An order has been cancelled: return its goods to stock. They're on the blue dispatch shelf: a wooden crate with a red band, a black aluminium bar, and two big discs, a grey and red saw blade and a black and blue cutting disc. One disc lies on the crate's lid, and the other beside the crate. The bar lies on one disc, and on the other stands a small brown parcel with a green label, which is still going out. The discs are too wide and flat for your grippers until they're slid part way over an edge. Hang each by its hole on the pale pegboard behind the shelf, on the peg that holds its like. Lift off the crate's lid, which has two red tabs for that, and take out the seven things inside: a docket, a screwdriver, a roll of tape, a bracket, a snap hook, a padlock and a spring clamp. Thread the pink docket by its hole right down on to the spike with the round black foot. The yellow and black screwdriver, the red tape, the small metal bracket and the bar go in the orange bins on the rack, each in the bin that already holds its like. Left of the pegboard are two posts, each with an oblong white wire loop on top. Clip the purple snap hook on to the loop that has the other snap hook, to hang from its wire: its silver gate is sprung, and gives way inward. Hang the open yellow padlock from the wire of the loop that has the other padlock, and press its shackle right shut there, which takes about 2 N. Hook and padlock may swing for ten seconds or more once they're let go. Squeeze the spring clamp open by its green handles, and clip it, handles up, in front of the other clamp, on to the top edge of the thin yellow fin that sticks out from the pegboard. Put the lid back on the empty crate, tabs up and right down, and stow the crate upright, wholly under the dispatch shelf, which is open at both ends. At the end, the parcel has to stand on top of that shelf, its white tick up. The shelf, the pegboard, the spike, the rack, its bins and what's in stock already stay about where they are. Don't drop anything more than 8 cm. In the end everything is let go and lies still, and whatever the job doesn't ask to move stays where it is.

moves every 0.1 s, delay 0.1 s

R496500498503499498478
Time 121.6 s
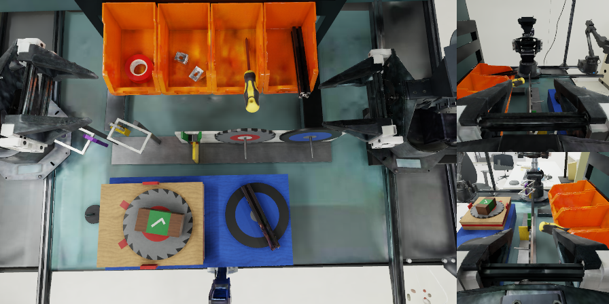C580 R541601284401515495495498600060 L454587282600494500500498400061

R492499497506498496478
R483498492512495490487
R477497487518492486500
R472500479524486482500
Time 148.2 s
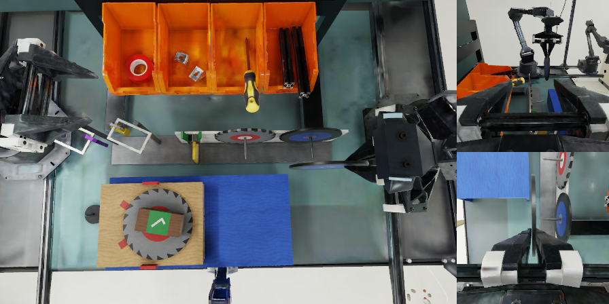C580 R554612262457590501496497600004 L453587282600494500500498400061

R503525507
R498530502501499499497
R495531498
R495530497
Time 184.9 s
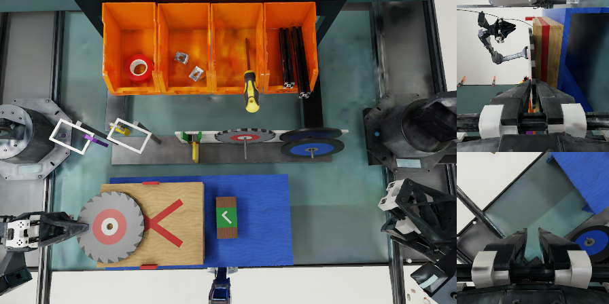C580 R571612233482596479421499561017 L432639233600499502501600500005

hold
hold
L499496500
L498492500
L495483500
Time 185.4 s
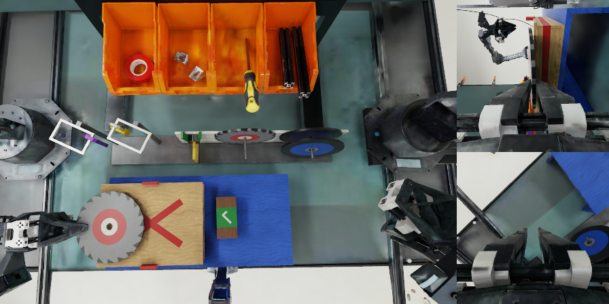C580 R571612233482596479421499561017 L432638233600499502501600500005

L493475500
L505467503489496505496
L519462506478491509496
L540463515466484515496
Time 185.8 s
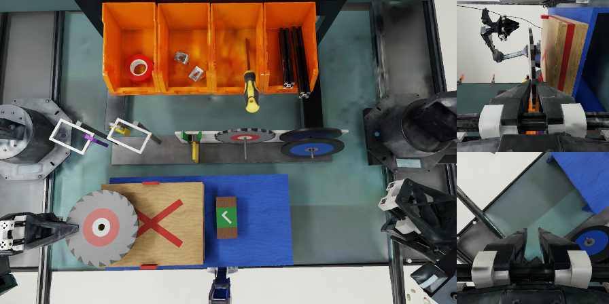C580 R571612233482596479421499561017 L433627234600505506495599490005

L553465519460480519496
L559470521456478521496
L560472519455478520496
L560476517455479520496
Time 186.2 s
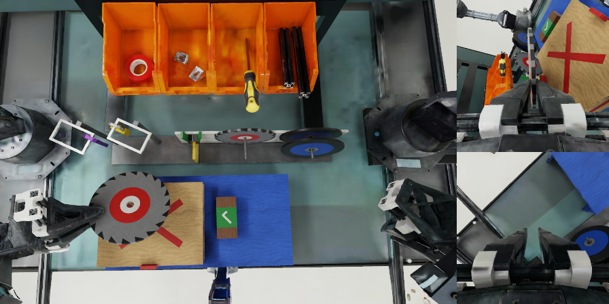C580 R571612233482596479421499561017 L452617244590537523483579441005

L561477515454480519496
L562483515454479519496
L563486514454478519496
L564492514461481516496
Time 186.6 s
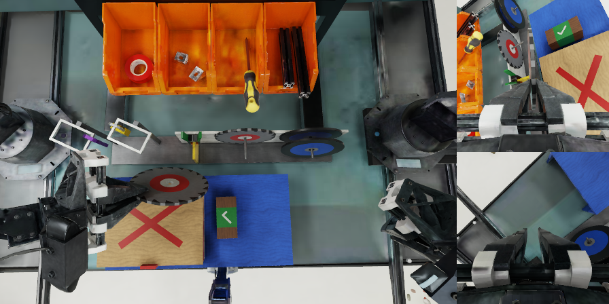C580 R571612233482596479421499561017 L472613252569570518491533406005

L565496513466484513496
L564498513477491506496
L564500514486496502496
L560503513494499499496
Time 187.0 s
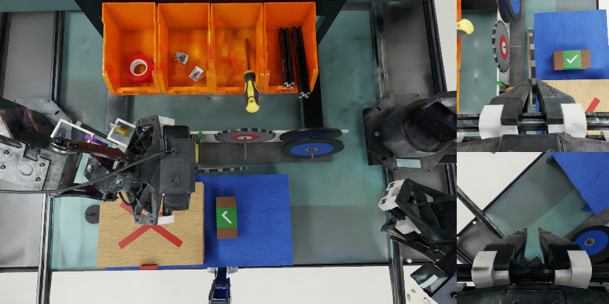C580 R571612233482596479421499561017 L492614261557582505504503400005

L557505513497501497496
L537517507498501497496
L520528502499501497496
L510533497499502497496
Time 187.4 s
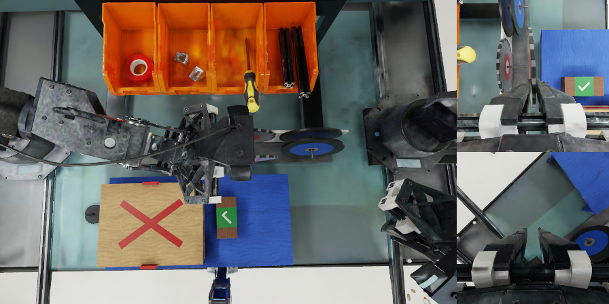C580 R571612233482596479421499561017 L504621266556583504505501400005

L506536496500502497496
L506531497500501497496
L506527497500501497496
L506517497500502497496
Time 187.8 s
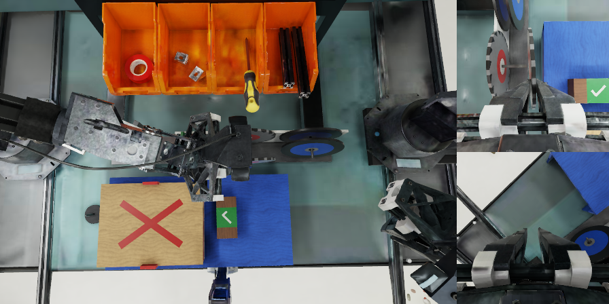C580 R571612233482596479421499561017 L504634266557582504505501400005

L506510496499502497496
L506503496499502497496
L506499496499501497496
L506497497
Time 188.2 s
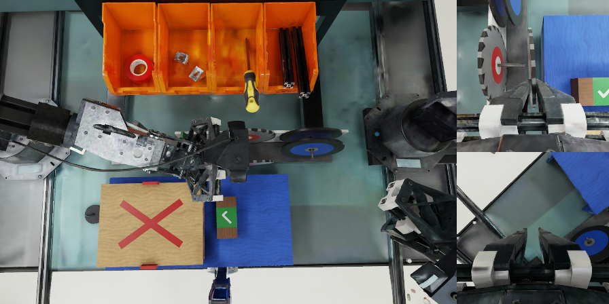C580 R571612233482596479421499561017 L504637265557582503504501400005

L506497497
L506497497
L506497497
L505497497
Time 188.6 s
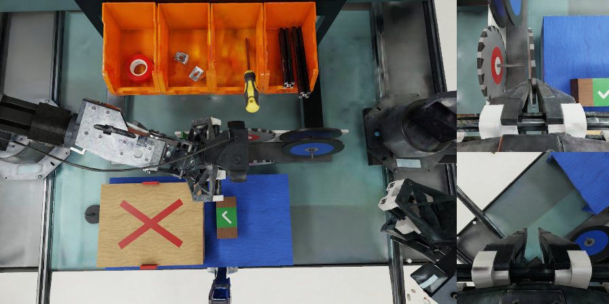C580 R571612233482596479421499561017 L505637265558581503504501400005

L504497498
L503497498
L503498498
L503497500
L502498500
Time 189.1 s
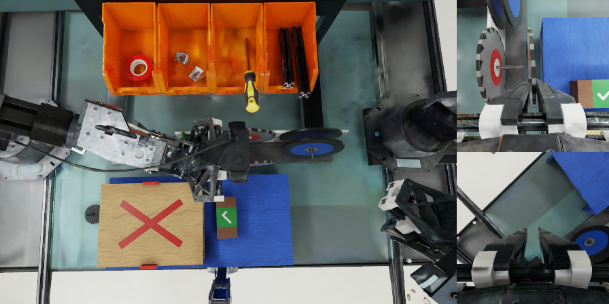C580 R571612233482596479421499561017 L505637265559581503504500400005

L501498499
L501498499
hold
hold
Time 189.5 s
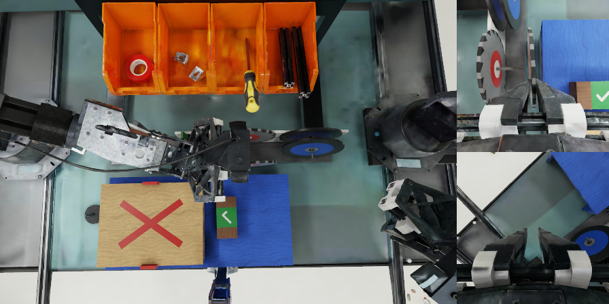C580 R571612233482596479421499561017 L506637265559581503504500400005

hold
L500500502
L500500503
L500500505
L501499509
L501499510500500501496
L501499508
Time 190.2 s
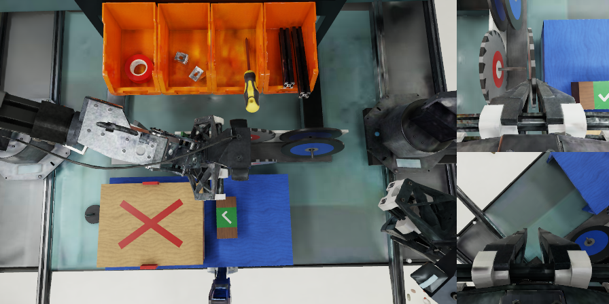C580 R571612233482596479421499561017 L506637267559581502504500400005

L501499504
L501499502
L500500501
hold
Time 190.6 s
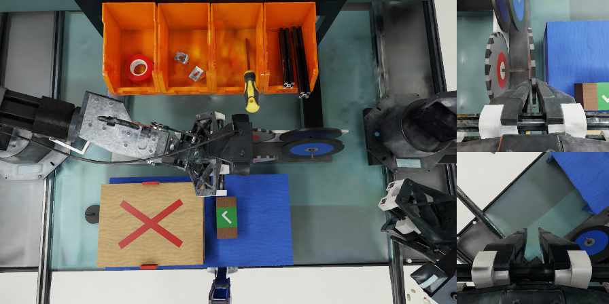C580 R571612233482596479421499561017 L506637268558581502504500400005

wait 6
L500501501
L500501503
L500501506
L500502508
L499502511
L499503512500500501496
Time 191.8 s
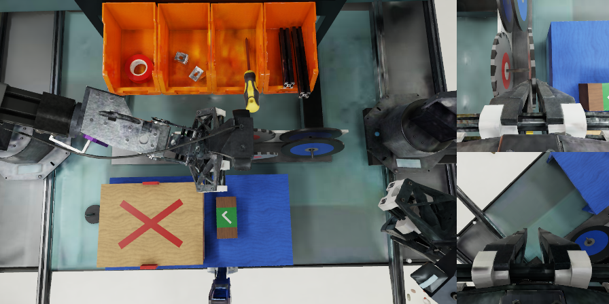C580 R571612233482596479421499561017 L507636270558581502504501400005

L498504512
L498504511
L498503509
L498503507
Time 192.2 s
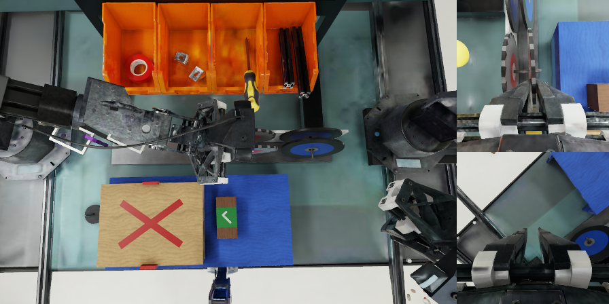C580 R571612233482596479421499561017 L507637273558581502503501400005

L497503505
L497503504
L497503503
L497503503
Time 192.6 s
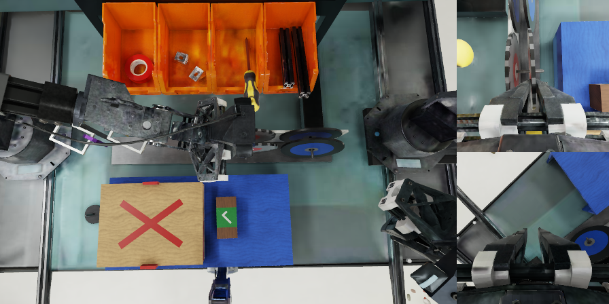C580 R571612233482596479421499561017 L507637274558582502503500400005

L497503502
L497503501
L498502500
hold
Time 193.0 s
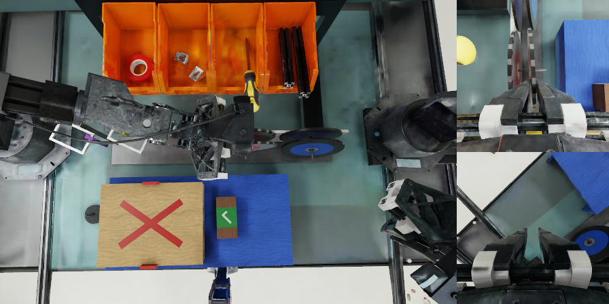C580 R571612233482596479421499561017 L506638275557582503504501400005

hold
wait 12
R501500500501500500507 L500498500500500501514
R501500500501500500507 L500499499500500501513
L500500499500500501509
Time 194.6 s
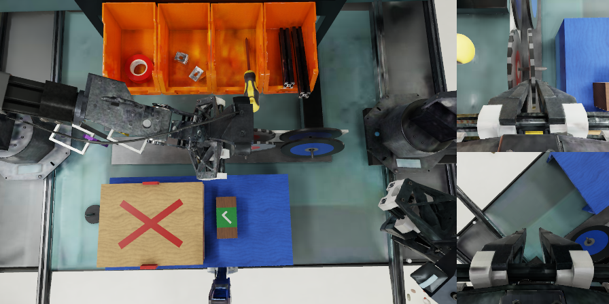C580 R571612233482596479421499561023 L506638275557582503504501400016

L502498500
hold
L502498499
R493500501500502500500 L499493500500500499500
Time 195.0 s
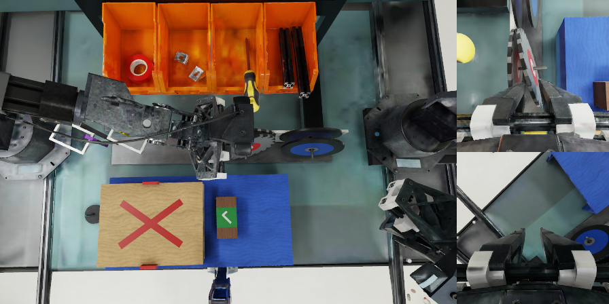C580 R571612233483596479421499561023 L506638275557582503504501400016

R487500502499503500500 L497489499
R468500506499507501500 L491482499
R452500510498511502500 L487477498
R436501514498515503500 L478475487500503500500
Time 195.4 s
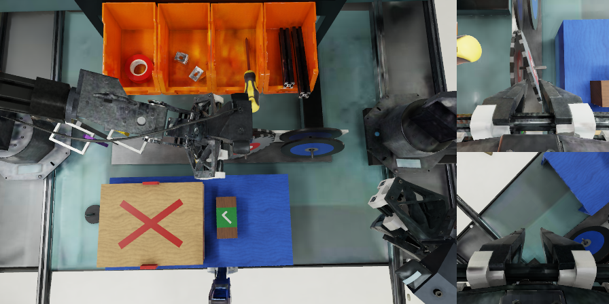C580 R562613234481596480425499567023 L504632275558582503504501400016

R426501515497517504500 L470478475500506502500
R423501516497517504500 L460482457501512505500
R422501516497517504500 L454486446501516507500
R423501517498517504500 L447489444502519508500
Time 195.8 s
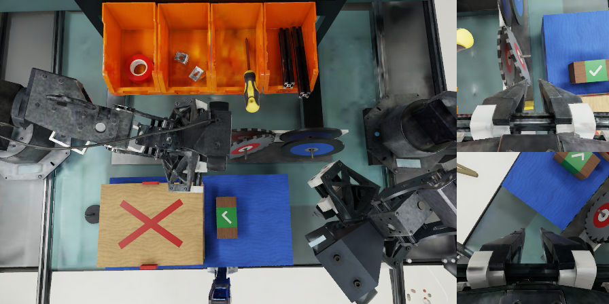C580 R536614239474595483441498581023 L493623263555583497492501400016

R422500517498517504500 L443490445502519508500
R422499517498518504500 L439491452503519508500
R422499518498518505500 L436493455503519508500
R422498519498518505500 L433494461504520508500
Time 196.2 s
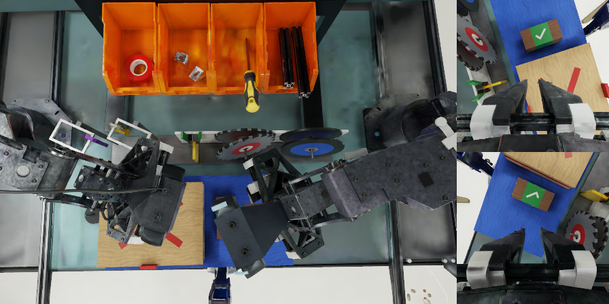C580 R508617243468594487459498591023 L474618244547587487469502405016

R422497519498518505500 L430495465504521508500
R423495521498518506500 L428496471504522508500
R423495521499518506500 L425498476505522509500
R428495520499517505500 L424499484506522509500
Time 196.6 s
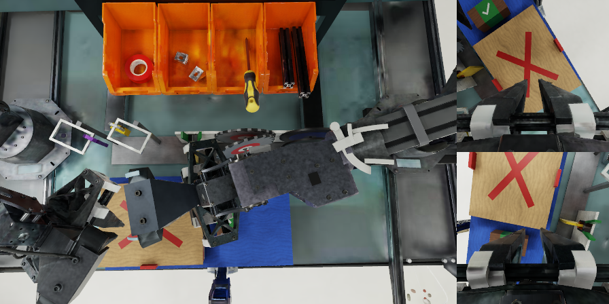C580 R480619247462592494480498598023 L449613232536591478444502417016

R432496520499516505500 L423501489507523509500
R455502516500511504500 L430503496507522508500
R477506511500506504500 L437506500507520508500
R490500507499503504500 L456508503506514506500
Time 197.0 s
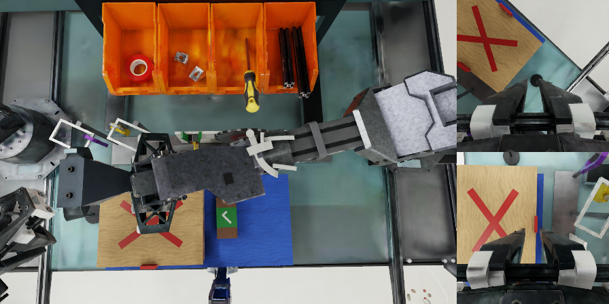C580 R463625252460592499494498600023 L425610229523594475424502435016

R495495505499501504500 L470509504506510505500
R499493505 L485510504505505504500
R500491506 L493510502504502503500
R500489506 L497511502503500503500
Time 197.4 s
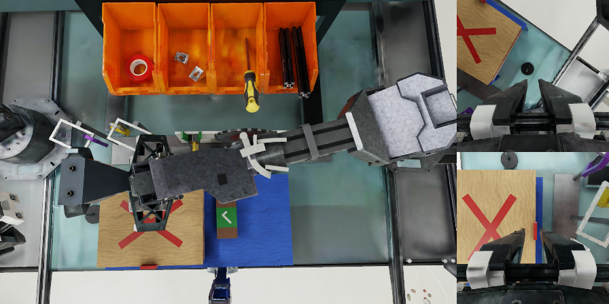C580 R462627251458591499494498600023 L418610229519595475419501442016

R500488506 L498511501503500502500
R500488506 L498510501503500502500
R500488506 L498510501503500502500
R500487505 L499508500503500502500
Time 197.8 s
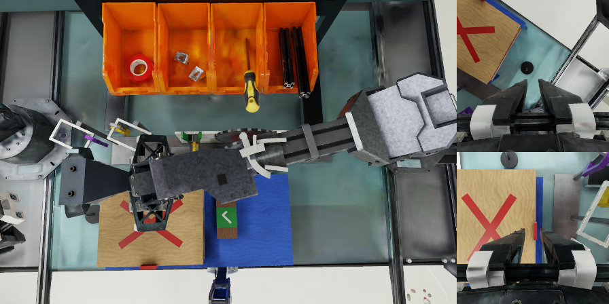C580 R462627251459591499494498600023 L417611230518595476419501442016

R500486504 L499507500
R500488503 L500504500
R500493502 L500502500
R501497500
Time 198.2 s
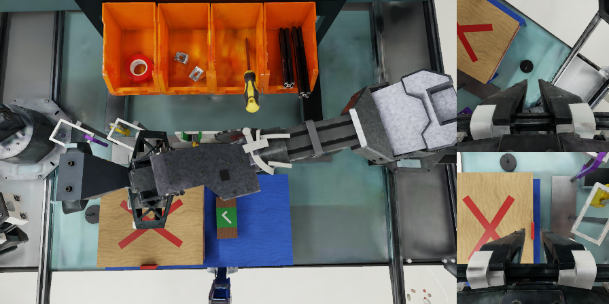C580 R462624253457590499495499600023 L417612229517596478418501442016

hold
hold
hold
hold
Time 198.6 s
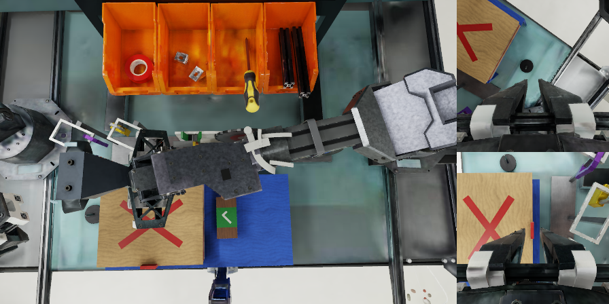C580 R462624253457590499495499600023 L417612229517596478418501442016

hold
hold
hold
hold
hold
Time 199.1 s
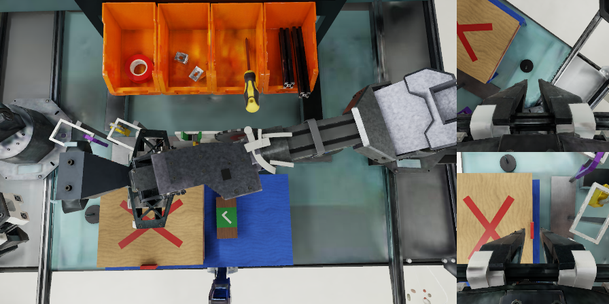C580 R462624253457590499495499600023 L417612229517596478418501442016

hold
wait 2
R499501500
R500503499
R500507499
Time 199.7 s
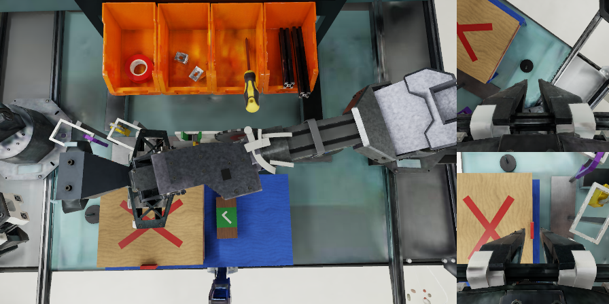C580 R462624253457590499495499600023 L417612229517596478418501442016

R500514498
R500520498
R499523497
R500522497
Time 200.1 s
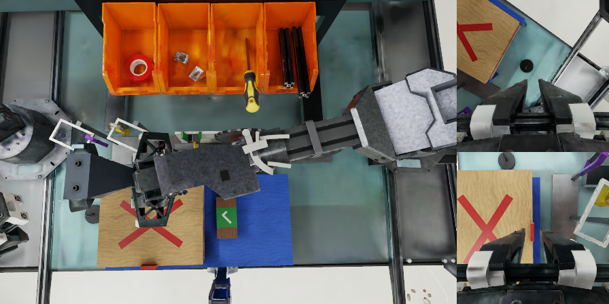C580 R461630253457590499496499600023 L417612229517596478418501442016

R501520497
R501514497
R500509497
R500505497
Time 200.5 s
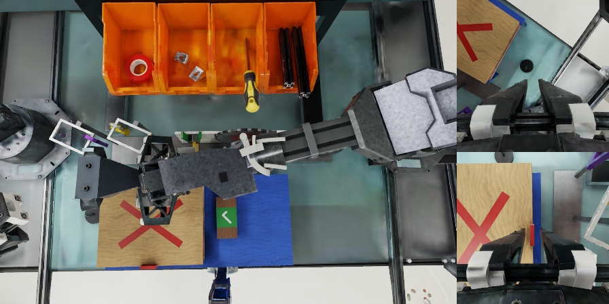C580 R461635253457590499496499600023 L417612229517596478418501442016

R501503497
R501503497
R501502497
R500502497
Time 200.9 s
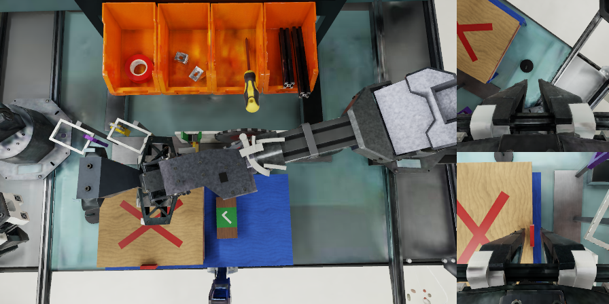C580 R461635253457590499496499600023 L417612229517596478418501442016

R500501497
R501501497
R501501497
R500501497
R500501497
R500501499
hold
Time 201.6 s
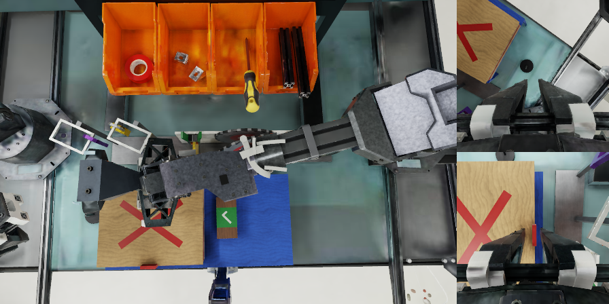C580 R462635252457590499495499600023 L417612229517596478418501442016

hold
hold
R500501500500499500477
R500501500500499500477
R499501501500500500489
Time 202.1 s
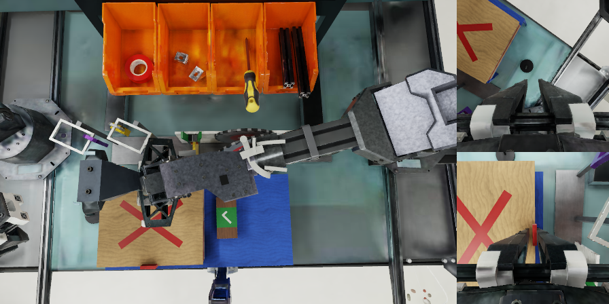C580 R462635252457590499495499600005 L417612229517596478418501442016

hold
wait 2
R498496500
R497491499499500501496
R499487499
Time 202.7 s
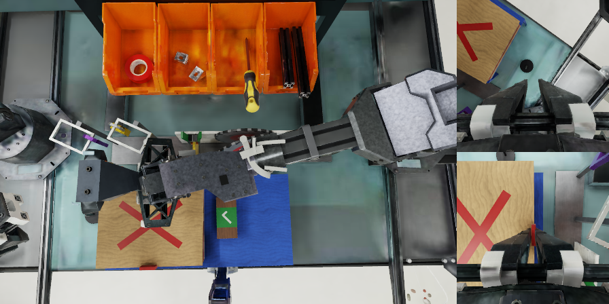C580 R461634252456590499495499600005 L417612229517596478418501442016

R500484499
R520484505
R539483511
R552478514500500501496
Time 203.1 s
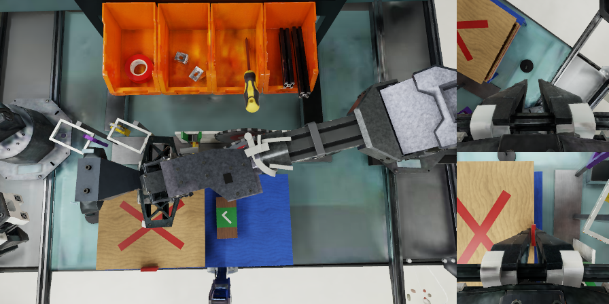C580 R467631253457590499494499600005 L417612229517596478418501442016

R557475515
R562480514500506501496
R566485510500511500496
R572492505500516500496
